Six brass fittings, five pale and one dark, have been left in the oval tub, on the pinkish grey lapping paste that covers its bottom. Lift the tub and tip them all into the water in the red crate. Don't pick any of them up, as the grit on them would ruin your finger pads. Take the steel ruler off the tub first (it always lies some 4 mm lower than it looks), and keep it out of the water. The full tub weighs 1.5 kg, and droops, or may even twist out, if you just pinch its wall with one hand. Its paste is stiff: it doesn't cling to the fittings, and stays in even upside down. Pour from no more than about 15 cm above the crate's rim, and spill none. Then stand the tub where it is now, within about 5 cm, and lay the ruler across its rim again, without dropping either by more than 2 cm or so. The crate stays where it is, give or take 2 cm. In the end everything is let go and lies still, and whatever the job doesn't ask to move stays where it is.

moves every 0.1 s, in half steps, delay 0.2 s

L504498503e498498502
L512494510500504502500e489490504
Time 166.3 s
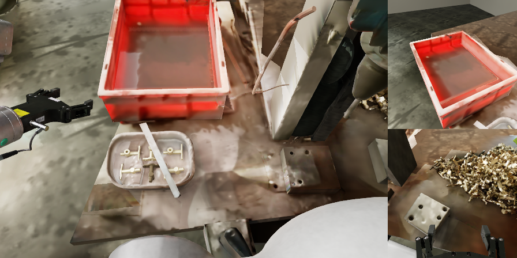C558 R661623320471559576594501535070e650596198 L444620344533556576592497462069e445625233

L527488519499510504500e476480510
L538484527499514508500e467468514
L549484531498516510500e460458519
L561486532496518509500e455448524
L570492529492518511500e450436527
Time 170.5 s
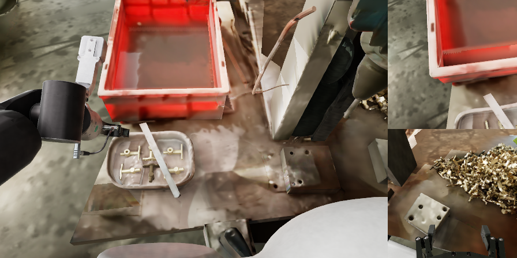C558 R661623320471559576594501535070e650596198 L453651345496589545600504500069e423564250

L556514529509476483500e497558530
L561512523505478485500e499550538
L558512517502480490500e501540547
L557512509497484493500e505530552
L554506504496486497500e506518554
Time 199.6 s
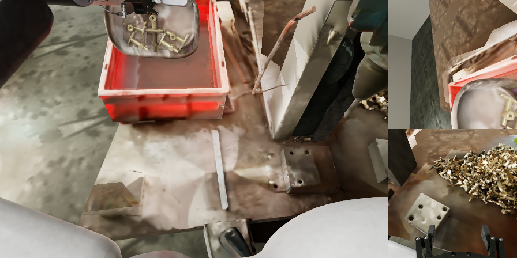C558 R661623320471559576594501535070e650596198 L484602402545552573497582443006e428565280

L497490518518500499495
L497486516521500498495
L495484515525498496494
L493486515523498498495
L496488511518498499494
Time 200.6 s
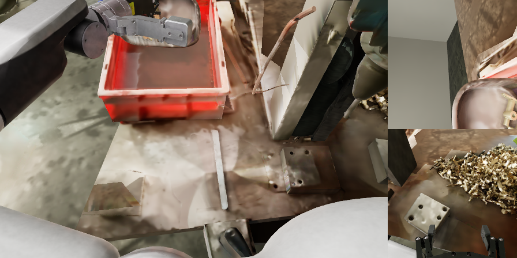C558 R661623320471559576594501535070e650596198 L484604407546525585498596473006e427571278

L496486511527498497494
L498490512527498499494
L498488512527498499494
L496490509525500498494
L496490509518500499494
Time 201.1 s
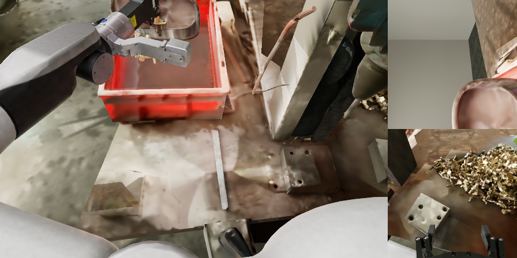C558 R661623320471559576594501535070e650596198 L484605408546505589500600494006e428573280

L496490509516498501494
L497486508512498500494
L497486506506498499494
L497484506
L497480506
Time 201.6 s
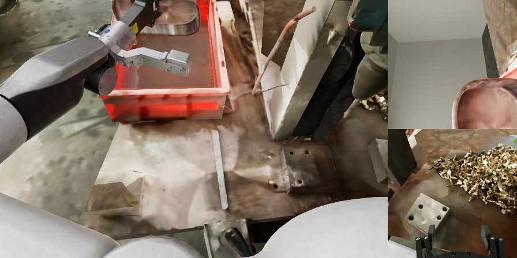C558 R661623320471559576594501535070e650596198 L484606409546496589501600505006e429575283

L497480506
L497480506
L497482504
L499486504
L499488504
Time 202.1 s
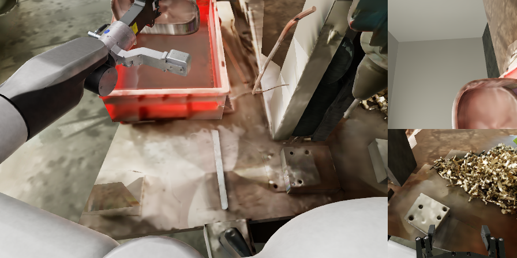C558 R661623320471559576594501535070e650596198 L483605409545495589501600505006e429576283

L500494502
hold
hold
hold
L498498500e498498498
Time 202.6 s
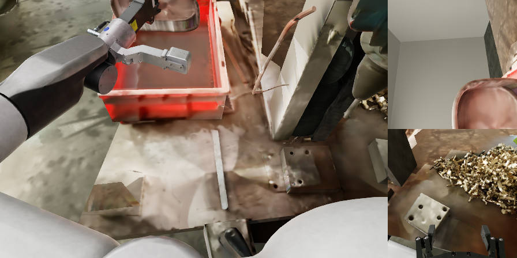C558 R661623320471559576594501535070e650596198 L483604409545494589501600507006e429575283

L496500501496498501494e499498496
L491500504491496502494e497496493
L487502506487494502494e496494489
L485498505484492501494e494492487
L484498501479492502494e493490482
L482498497477492502494e491490480
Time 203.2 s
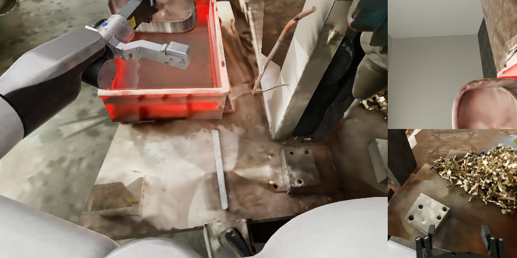C558 R661623320471559576594501535070e650596198 L481604411542501591499600499006e428574282

L483496493475492502494e492490478
L484498485473492501494e492490478
L488498475472494499494e492490476
L492498468468496498494e491492474
L495498458466496498494e493494474
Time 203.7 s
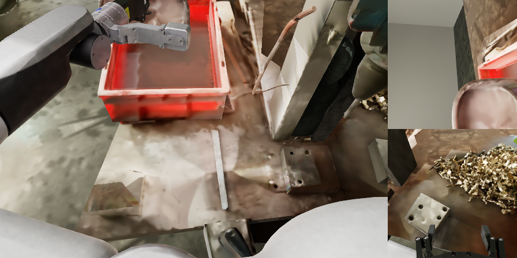C558 R661623320471559576594501535070e650596198 L477605408535523591499597476006e426572277

L502498447468498498494e493494472
L507500438466500498494e493496472
L511500431466502498494e493498472
L514496425466504496494e493498472
L517496420466506496494e495500475
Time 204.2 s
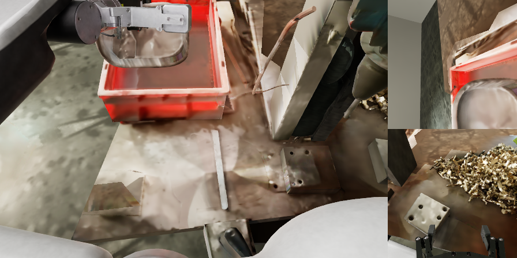C558 R661623320471559576594501535070e650596198 L477606396533550580501584446006e425570271

L519496418468508496494e494502477
L520498416470508497494e496502477
L517498418474508499494e496502479
L516498424476510500494e497504481
L515498432478508498494e497504485
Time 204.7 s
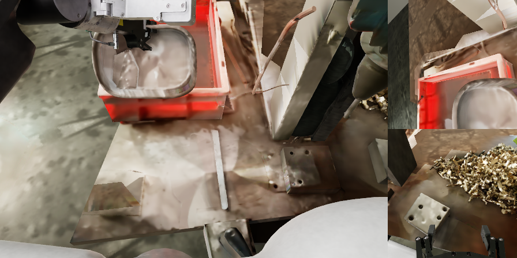C558 R661623320471559576594501535070e650596198 L482605375539569561500566425006e423570265

L513500443482506499494e498504487
L508502455486506499494e498504489
L505506470490504498494e499502494
L501508484494502499494e499502496
L500510490
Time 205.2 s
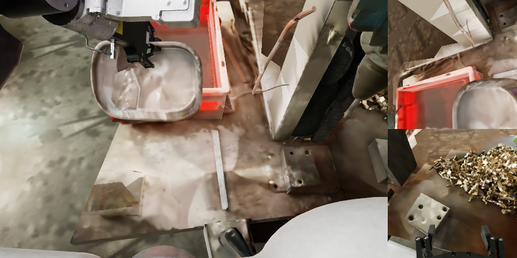C558 R661623320471559576594501535070e650596198 L485603362543576548497555416006e423571262

L500512490
L500512490
L499512492
L499512492
L501510494
L501508496
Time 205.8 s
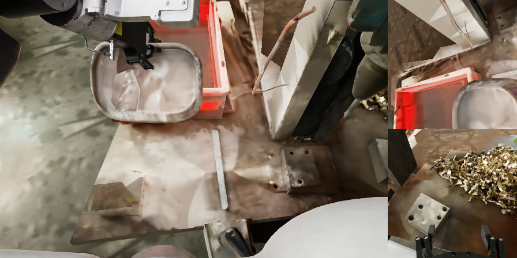C558 R661623320471559576594501535070e650596198 L485603361543577548496554416006e423571261

L501506496
hold
hold
hold
L495532495496498499494e499506494
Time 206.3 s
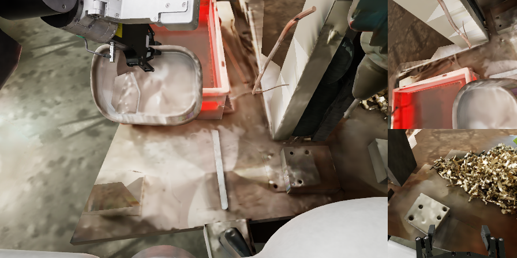C558 R661623320471559576594501535070e650596198 L485604360543577547496553415006e423572260

L484610477488492500494e496520475
L476690443477486502494e495534450
L480726401471484501494e498532435
L491700382474488499494e500522433
L497630406480492498494e503510452
L502552456490498498494e502504480
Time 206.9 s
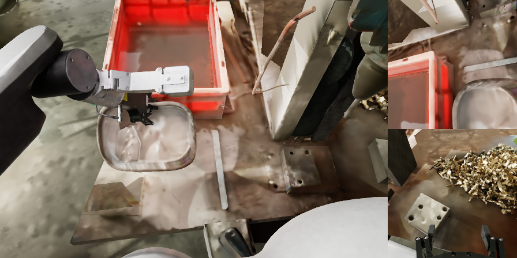C558 R661623320471559576594501535070e650596198 L481640348538583540504542409006e422577252

L501508492
L502498502
hold
hold
hold
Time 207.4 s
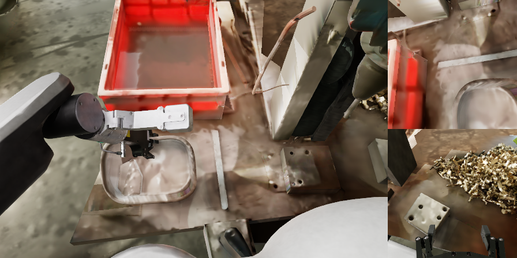C558 R661623320471559576594501535070e650596198 L480651339538586535507535407006e422578248

hold
L501510504496500499494
L501520506492500499494
L500526510486500499494
L500528512480500498494
L500524510480500500494
L501526508478500500494
L499528508476500500494
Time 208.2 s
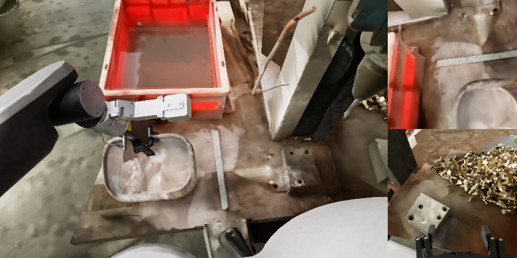C558 R661623320471559576594501535070e650596198 L480655343539588527508526404006e422576257

L499524506480502500494
L499524504482502501494
L499526504480500498494
L499526504480500498494
L498520500486500499494
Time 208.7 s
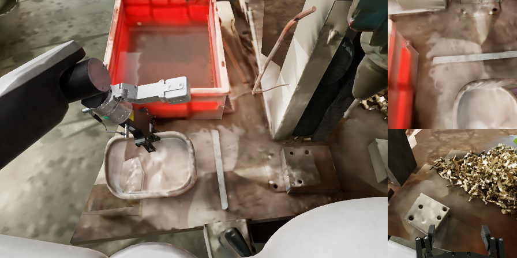C558 R661623320471559576594501535070e650596198 L480660346540591512508509401006e424574270

L498518498487502502494
L498520498486500501494
L498522498484500499494
L498520498486500499494
L499518496488500500494
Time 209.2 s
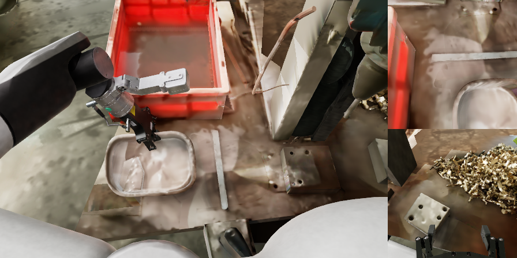C558 R661623320471559576594501535070e650596198 L480663348541591501508498400006e427574279

L499518496488500500494
L499518494488500500494
L499516494490502500494
L499514494490502500494
L499514494489500502494e514492525
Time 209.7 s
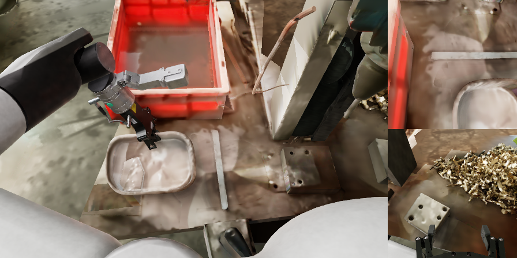C558 R661623320471559576594501535070e650596198 L480666349542591494507490401006e430574285

L499516494490500500494e514490525
L497514495490500500494
L496512497490500500494
L499512496492500501494
L499512494492500501494
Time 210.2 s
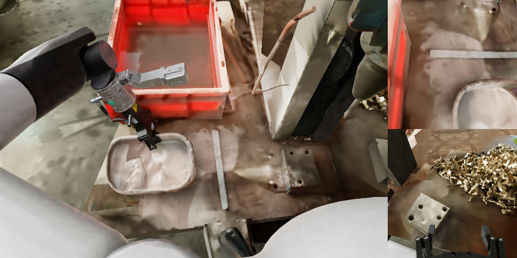C558 R661623320471559576594501535070e650596198 L480668349542590488507483402006e433573290

L499514494490500500494
L499514494490500500494e518496526
L499510494492500501494e514492521
L497506495
L497506495
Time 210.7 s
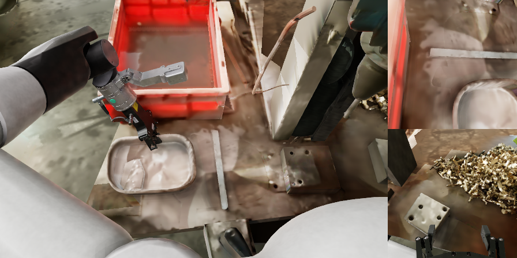C558 R661623320471559576594501535070e650596198 L480670349543589482507477403006e435574294

L497506495
L497506495
L497506493
L497504493
L497504495
L497504495
L497504495
L497504495498500502517
L497504495498500502517
L494494499504500501514
L493480505512500500505
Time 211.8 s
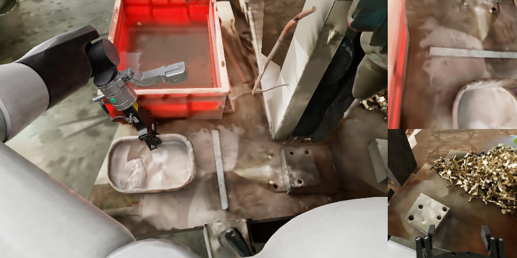C558 R661623320471559576594501535070e650596198 L480671349542589481507476403013e435573294

L488460510522496500500
L486444512530492502500
L501448504522478502500
L521460496510466502500
L530470493504468501500
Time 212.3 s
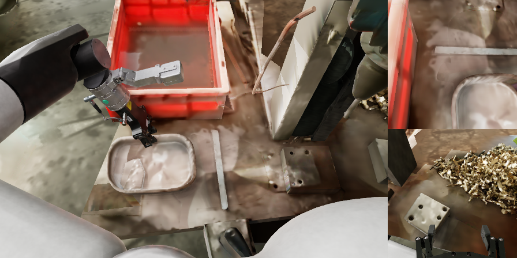C558 R661623320471559576594501535070e650596198 L477664350540591496513490401022e430570285

L530476493502470500500
L525482496502476500500
L525486496502478500500
L529490499502474500500
L529492497500476500500
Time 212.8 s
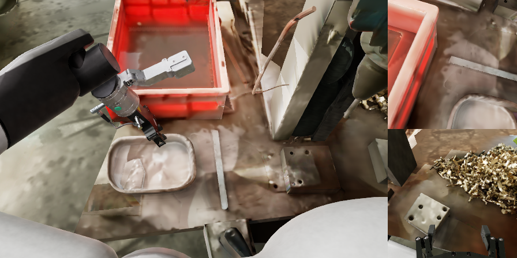C558 R661623320471559576594501535070e650596198 L483659348537592509540493409022e426570276

L527496495500478502500
L529498497502476502500
L531498496500478500500
L531498496500478500500
L531498498502476502500
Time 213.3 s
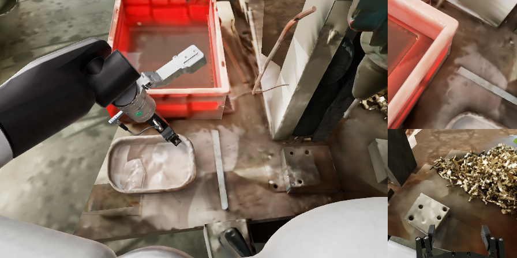C558 R661623320471559576594501535070e650596198 L490658347533593518561494421022e426572276

L534500494500476502500
L534500494500478502500
L533498496500478502500
L533498496500478500500
L533498498502476500500
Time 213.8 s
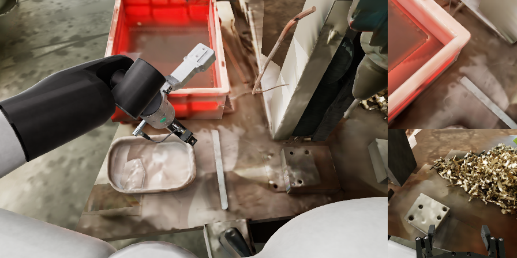C558 R661623320471559576594501535070e650596198 L497659347525593525578495438022e427573279

L533498496502476502500e515488531
L535498496500478502500e518488536
L533496498500478502500
L531498498502476502500
L533498496502478502500
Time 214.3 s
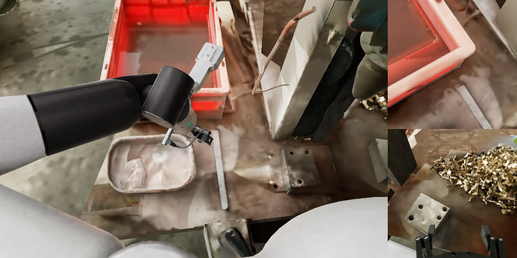C558 R661623320471559576594501535070e650596198 L504659346517594530591497458022e430572286

L536498494500478500500
L535498496500476500500
L533500496500478502500
L533504496500478502500
L531508496502474500500
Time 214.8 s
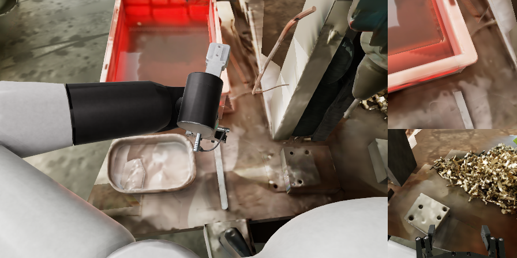C558 R661623320471559576594501535070e650596198 L511659345508594533598498481022e436572296

L527510497502476500500
L519516497500486502500
L510520500500490502500
L504522499500490500500e509528508
L502522498498492500500e505530505
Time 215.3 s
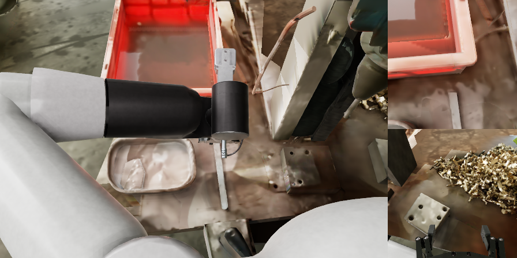C558 R661623320471559576594501535070e650596198 L517662345500594535600500500022e444575304

L504522499498492500500
L506516501500492500500
L504514501500494500500
L502510500
L500510500
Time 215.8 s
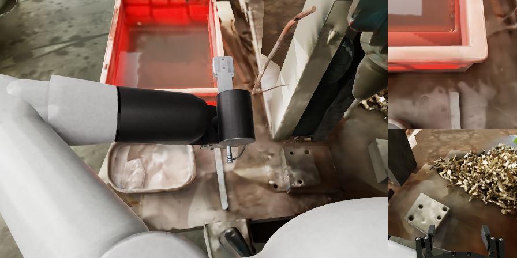C558 R661623320471559576594501535070e650596198 L517667345498594534600500507022e446580306

L502510500
L502512500
L502510500e500518498
L502510500e498518498
L500508500
